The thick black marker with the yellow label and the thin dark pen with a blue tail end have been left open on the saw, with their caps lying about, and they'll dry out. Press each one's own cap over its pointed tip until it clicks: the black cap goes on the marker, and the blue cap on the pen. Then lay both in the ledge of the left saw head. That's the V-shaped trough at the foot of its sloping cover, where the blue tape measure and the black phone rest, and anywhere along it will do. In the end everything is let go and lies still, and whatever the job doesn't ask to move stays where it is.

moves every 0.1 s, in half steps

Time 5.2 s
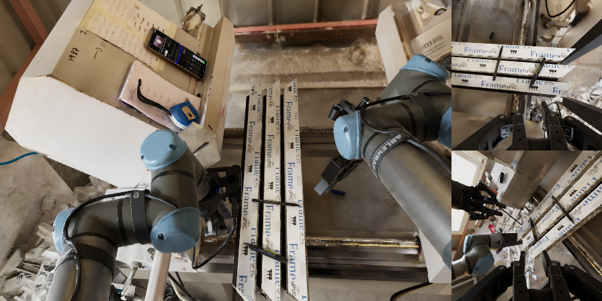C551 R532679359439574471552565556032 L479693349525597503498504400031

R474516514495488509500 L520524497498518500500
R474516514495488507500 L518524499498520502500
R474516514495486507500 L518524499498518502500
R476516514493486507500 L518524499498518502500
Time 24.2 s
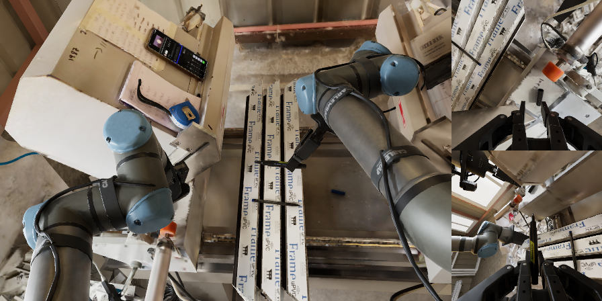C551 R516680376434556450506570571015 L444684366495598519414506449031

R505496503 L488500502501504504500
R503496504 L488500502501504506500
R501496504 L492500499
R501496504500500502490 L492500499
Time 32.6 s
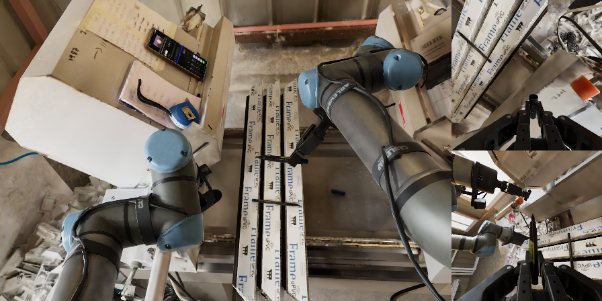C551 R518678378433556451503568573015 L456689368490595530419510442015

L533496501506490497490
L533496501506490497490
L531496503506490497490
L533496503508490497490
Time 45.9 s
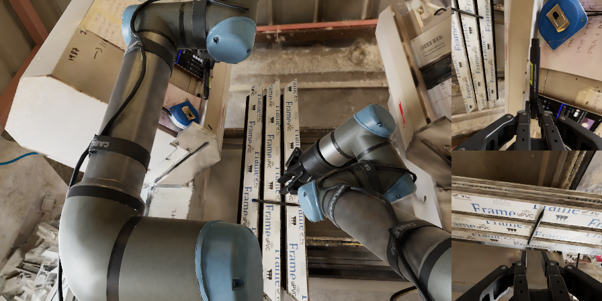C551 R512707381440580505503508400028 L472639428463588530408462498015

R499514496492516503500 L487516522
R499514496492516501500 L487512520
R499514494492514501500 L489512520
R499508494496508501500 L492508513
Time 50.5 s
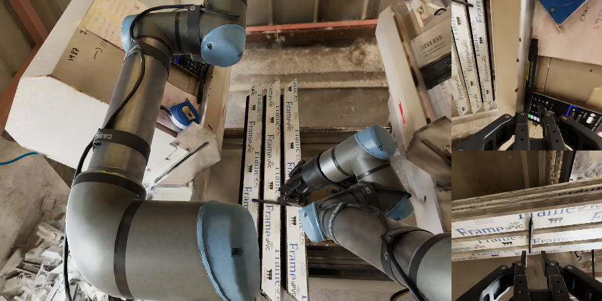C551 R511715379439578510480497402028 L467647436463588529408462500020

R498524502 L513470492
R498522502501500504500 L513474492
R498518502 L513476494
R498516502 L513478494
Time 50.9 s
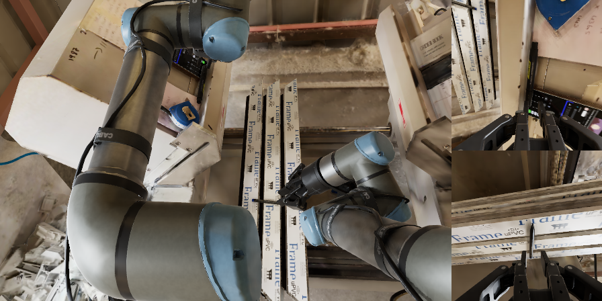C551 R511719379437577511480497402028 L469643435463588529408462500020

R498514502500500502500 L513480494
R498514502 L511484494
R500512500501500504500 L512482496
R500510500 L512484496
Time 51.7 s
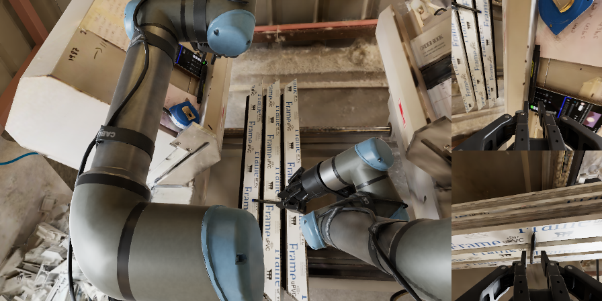C551 R511723380436576511480497402028 L472640434463588529408462500020

L506492499
R500502500 L506492499
R500502500 L504492499
R500504500500500502500 L506492499
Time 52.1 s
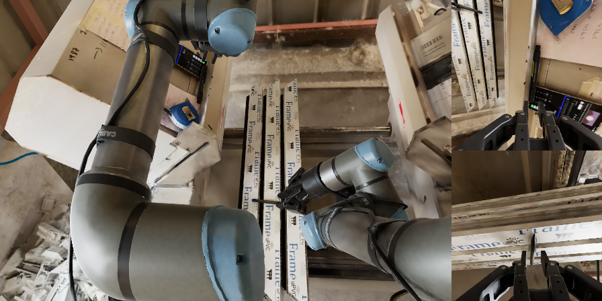C551 R511723380436576511480497402028 L473639434463588530408462500020

L506492499
R500502500 L506494499
R500502502 L506492497
L506492497
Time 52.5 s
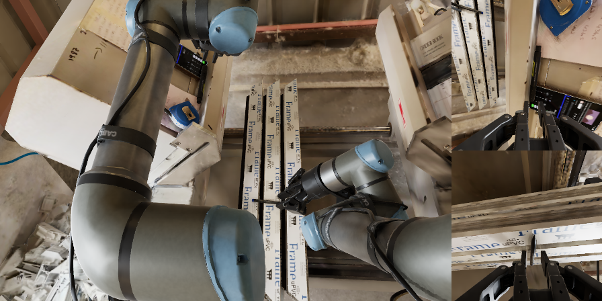C551 R511724380435575511480497402028 L473639433463588529408462500020

R500504502 L506492497
L506492499
R498502502 L506490499
R498502500 L508490499
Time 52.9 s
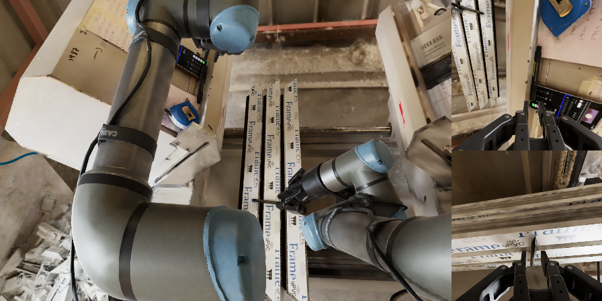C551 R511724380435575511480497402028 L474638433463588530408462500020

R498504500 L506492499
L506494499
R500502500500500500472 L502496500
R500500500500500500472 L502496500
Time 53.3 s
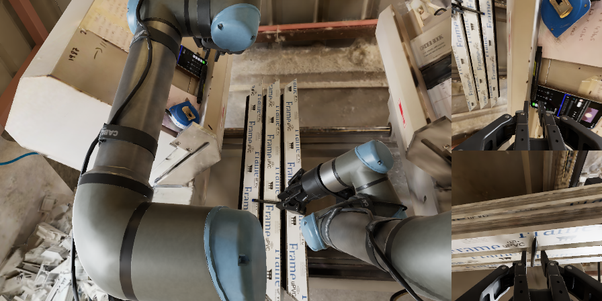C551 R511724380435575511480497402019 L475637433463588530408462500020

R500500500500500500473
R500500500500500500489
R500500500500500500493
R500500500500500500493
R500500500500500500493
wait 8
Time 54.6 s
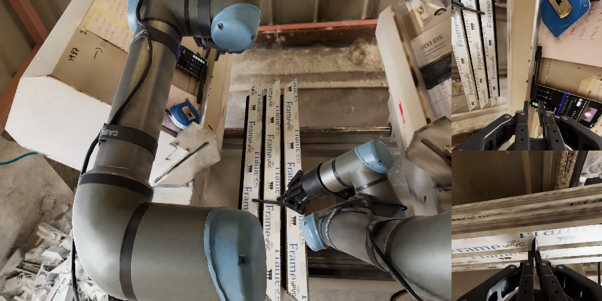C551 R511724380435575511480497402007 L475637433463588530408462500020

R500494500 L510508496498498500510
R500486500 L519516495498494498510
R502478500 L525522494497492496509
R500476502502500502493 L523526494499492496500
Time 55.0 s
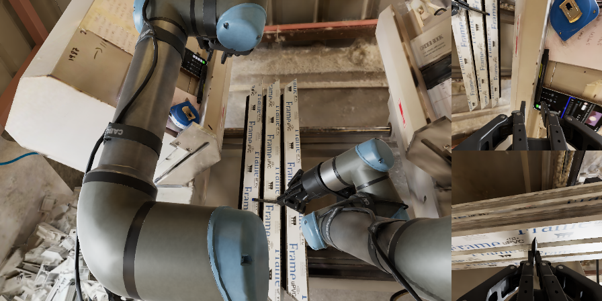C551 R511722380435575511480497402007 L478639432463589528407463496030

R500476502 L525526494499494496500
R500476502 L525526494499494496500
R502476500506494499493 L523524494497492496500
R502476498510490498493 L523530494497492496500
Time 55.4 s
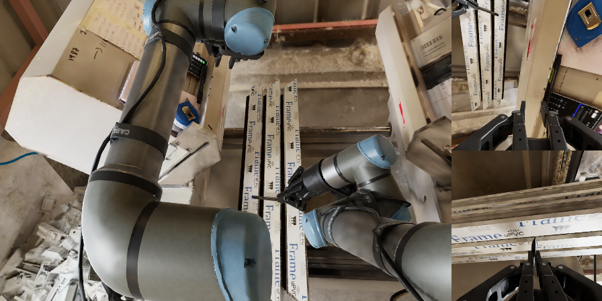C551 R511719379435575511482499402007 L482643430464590526407465492030

R502476498514488498493 L523530494497492496500
R502476498514488498493 L525528494497492494500
R501480496514488498493 L523528494497492494500
R499486496510492498493 L518520497497494496500
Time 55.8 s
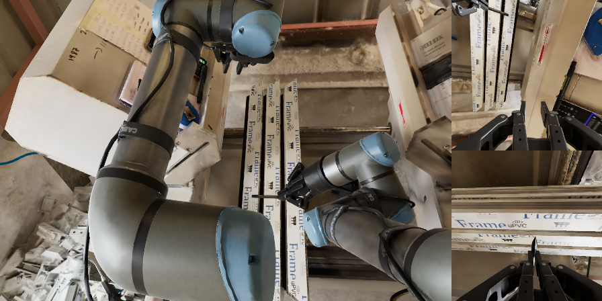C551 R511715379435575513489508401007 L486647429466591523406468488030

R499490494512490500493 L516520497500496498500
R499490494516484499493 L520524497497494496500
R499488492520480499493 L523530494499492496500
R499490496514486498493 L517522495497494496500
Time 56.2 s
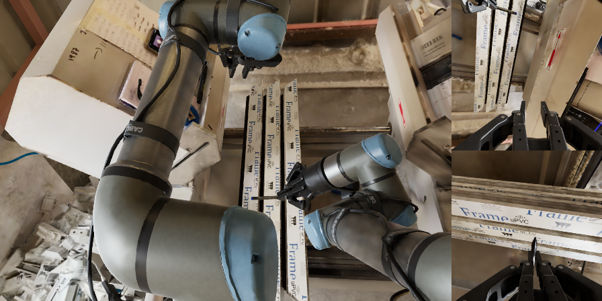C551 R511714378434574514498517402007 L490650428466592521406469484030

R499492496516486497493 L515522495500494498500
R499494494518484497493 L518522497497494496500
R499492494522480496493 L521530494497492496500
R499494494514488498493 L516524497497496496500
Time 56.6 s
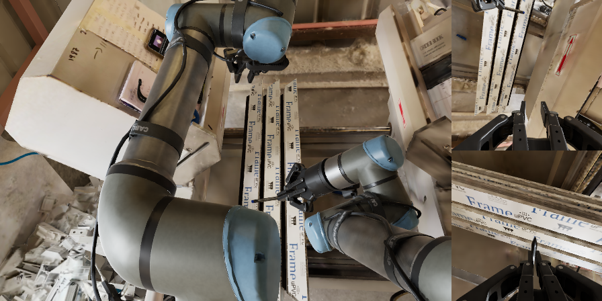C551 R511713377434574515509528404007 L493653428467593519406471481030

R499494496516486497493 L515522495499494496500
R499494494518484497493 L518526497497494496500
R499494494522480496493 L521532494497492496500
R499494494514488498493 L516524497497494496500
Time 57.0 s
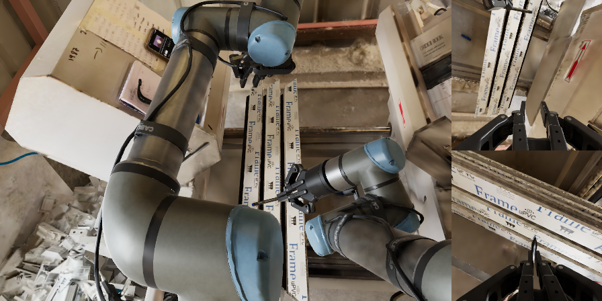C551 R511712376434573517517536409007 L495657427468593517406473478030

R499494496514488498493 L515524495499494496500
R499492494518484497493 L518526497497494496500
R499492494522480496493 L521532494497492496500
R499494494516486497493 L516524497497494496500
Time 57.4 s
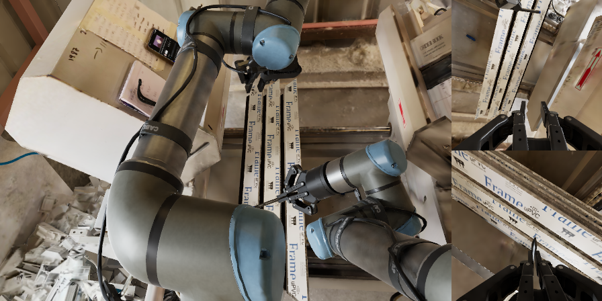C551 R511711375434573518528546416007 L499661426470594515407475473030

R499496496516488497493 L513522496499494496500
R499494494518484497493 L516526497499494496500
R499494494522480496493 L521532494497492496500
R499494496514486498493 L516524497498494498500
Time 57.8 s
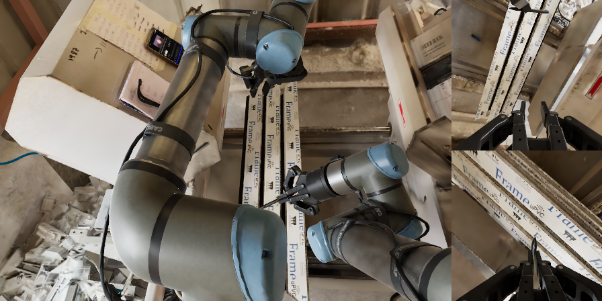C551 R511710374433572519536554424007 L501664425472595514408477470030

R499494496514488498493 L515526495497494496500
R499492494518486497493 L515524495499494496500
R501492494522482496493 L521532494497492494500
R501496496516486497493 L515524495498494498500
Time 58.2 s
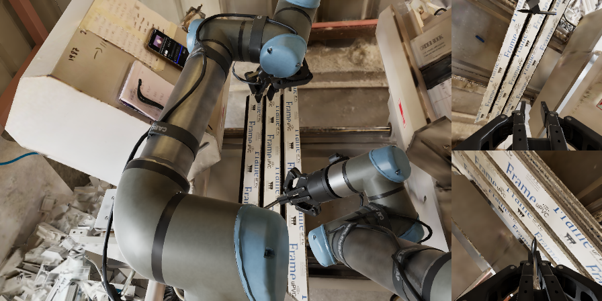C551 R511710373433571521544561435007 L505668424473596512409479466030

R501494496516486497493 L516526497497494496500
R501494496518484497493 L517524495499494496500
R501492494521482494493 L519532495497492494500
R499494496515488495493 L513524496498494498500
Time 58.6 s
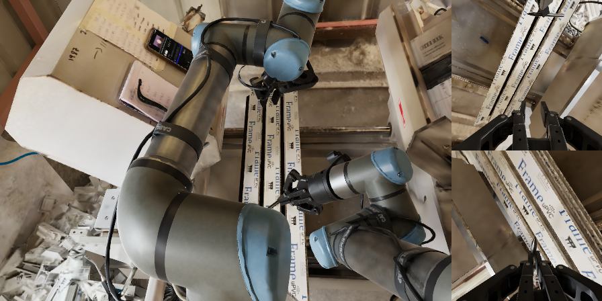C551 R511709372432570522551566445007 L507671423475596510409480462030

R501494496516488497493 L514526498498494498500
R501494496518486497493 L518524497499494496500
R501494494522482496493 L521530494499492494500
R501496496513488496493 L515524495497494496500
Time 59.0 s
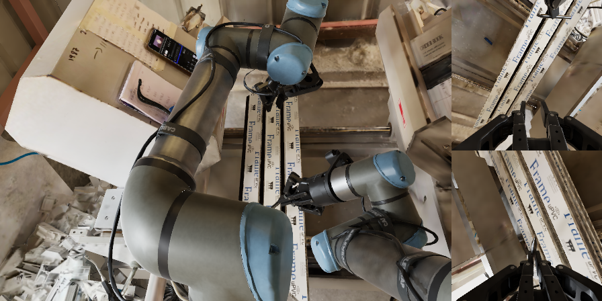C551 R511708372432569524558571459007 L511675423477597509411482458030

R499496496515486495493 L515526495498494498500
R501494496517484495493 L515526495497494496500
R501492496524482496493 L521530494497492496500
R501494496514488498493 L513524496497494496500
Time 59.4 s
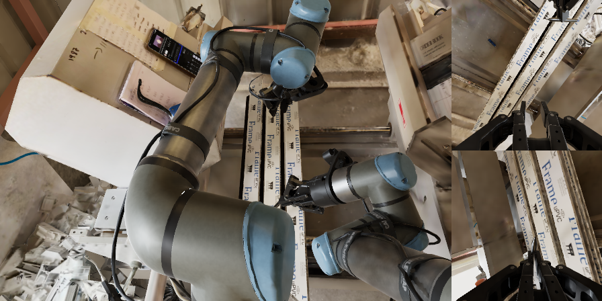C551 R511708371432569525563573473007 L514679422478597507412483455030

R501494496516488497493 L516526497498494498500
R501492496517486495493 L517526495499494496500
R501492496523482494493 L521530494499492496500
R501494496515486495493 L515522495497494496500
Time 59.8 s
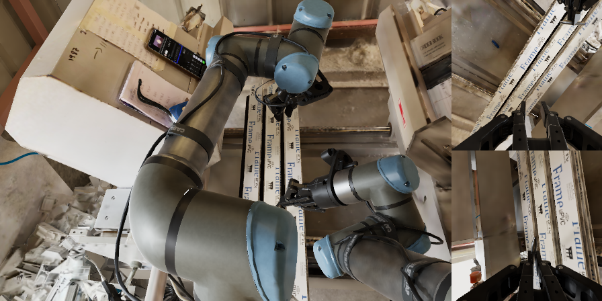C551 R512707370431568527567573487007 L517683421480598505414485451030

R501496496516486497493 L513522496497494496500
R501494496516486497493 L515526495497494496500
R501492496521484494493 L519532495499492496500
R501494496515488495493 L515524495497494496500
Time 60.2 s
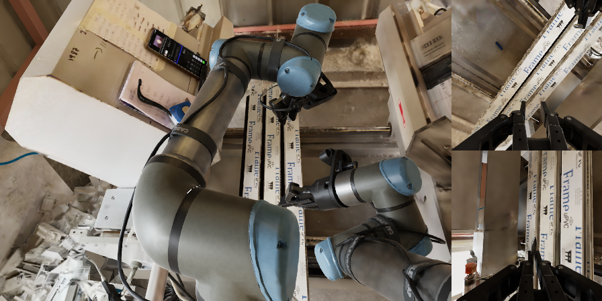C551 R512706369431567528570572501007 L519687420482598504416487448030

R501494496515488495493 L515526495497494496500
R501496496517486495493 L517526495497494496500
R503494495521482494493 L521530494499492496500
R502494498516488497493 L515524495497494496500
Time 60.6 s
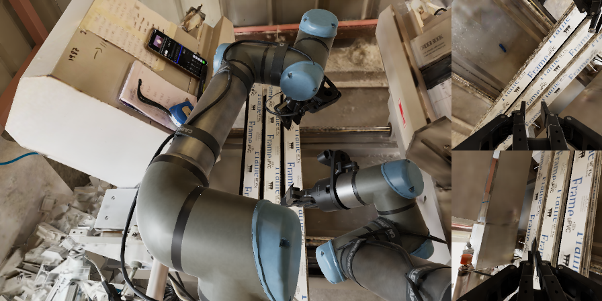C551 R512705368431566529571569513007 L522690420484599503418488445030

R501494496516488497493 L513526496497494496500
R503494495517486495493 L515528495497494496500
R503494495523482492493 L519532495499492496500
R502494498515488495493 L515524495497494496500
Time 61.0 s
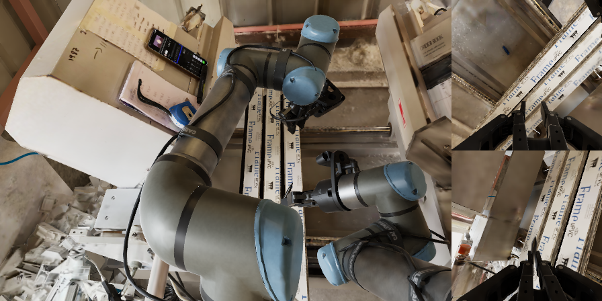C551 R513704368430565529571565528007 L525694419486599501420490441030

R502496498515488495493 L515524495497494496500
R501494496517486495493 L517526495497494496500
R503494493523482494493 L519530495499492496500
R503494495516488497493 L513524496498494498500
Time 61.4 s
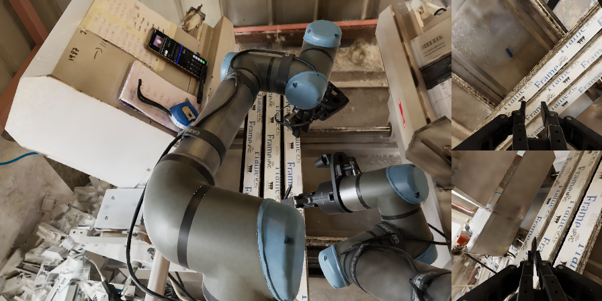C551 R513704367429563531570558542007 L528698418489599500422491438030

R504496497515488495493 L513526496498494498500
R504494497517488495493 L517528495497494496500
R503494495523484492493 L521532492499492494500
R501494496515488495493 L513524494497494496500
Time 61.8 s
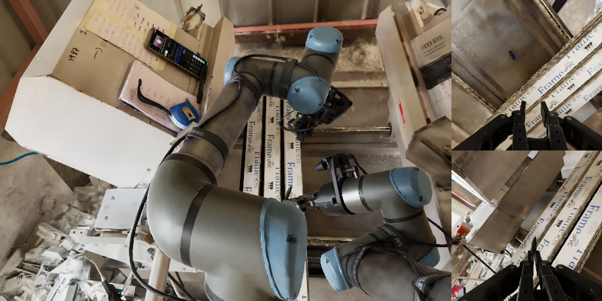C551 R514703366429562532568550554007 L531702417491600499425492434030

R501494496515488495493 L513524496497494496500
R501494496517486495493 L515526495497492496500
R503492495523484494493 L521532494499492496500
R504494497515488495493 L513526494498494498500
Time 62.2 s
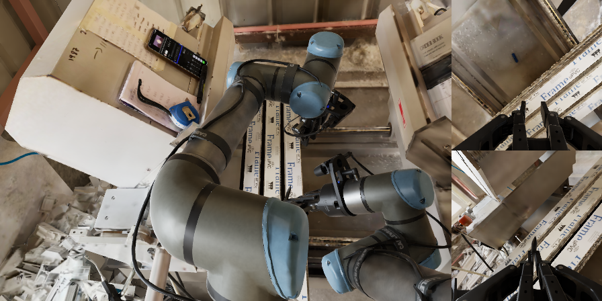C551 R514702365428561533564541565007 L534705416493600498428493431030

R504494497515488495493 L513526496497494496500
R504494497517486495493 L515528495497492496500
R504492497523484494493 L519532495499492496500
R504496497515488495493 L513526494498494498500
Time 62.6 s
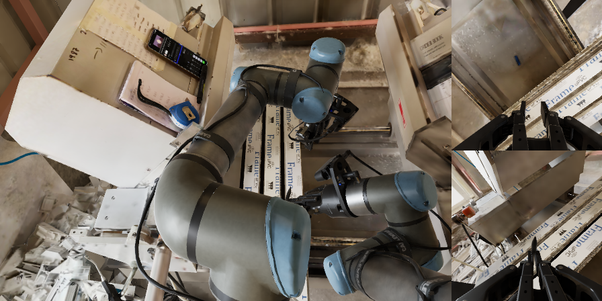C551 R514702365427560533559531575007 L537709416495600497431494428030

R504496497515488495493 L513526494497494496500
R503494495517488493493 L513528496497494496500
R503492495523484492493 L517532495499492494500
R502494498515490495493 L513526496497494496500
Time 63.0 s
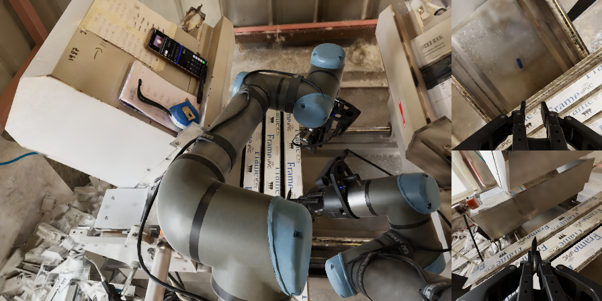C551 R515701364427559534554519582007 L539713415498600496434496425030

R502496498515488495493 L513526494497494496500
R504496497517488495493 L515528495497494496500
R505494495523484492493 L517532493499492496500
R504494497515488495493 L512526496497494496500
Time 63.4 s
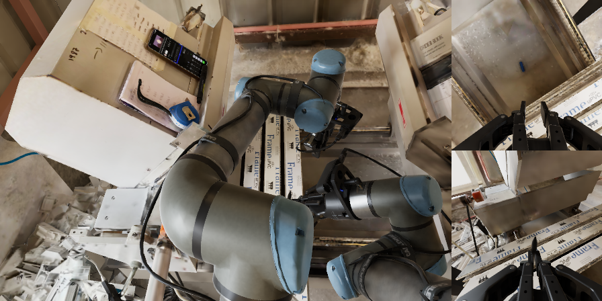C551 R515700364426558534547508588007 L542717414500600495437497422030

R504494497515488495493 L511526494497494496500
R504494497517488495493 L513528496497494496500
R504494497523484492493 L515534495497490496500
R504496497517490493493 L511526494498494498500
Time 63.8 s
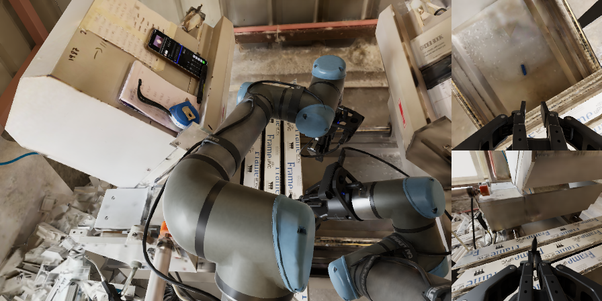C551 R516699363426557535541498591007 L544721414502600495440497420030

R504496497517490493493 L511526494497494496500
R503494495519488493493 L513528494499494496500
R503494495523484492493 L517536495497492494500
R503494495515488495493 L511528494498494498500
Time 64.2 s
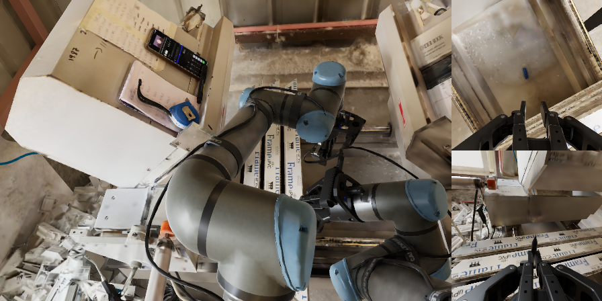C551 R516699362425556536532483593007 L547725413505600494444498417030

R504494497515490495493 L511526494497494496500
R504496497517488493493 L513526496499492496500
R504494497523484492493 L515534495497492494500
R504494497515488495493 L510528496498494498500
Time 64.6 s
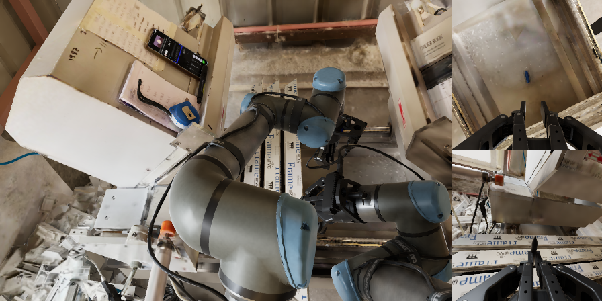C551 R517698362425555536524472593007 L549729412508599493448499415030

R504494497515490495493 L511526494498494498500
R503496495517488493493 L511530494499492496500
R505494495525484490493 L515536493497492494500
R504494497517488493493 L509528494497494496500
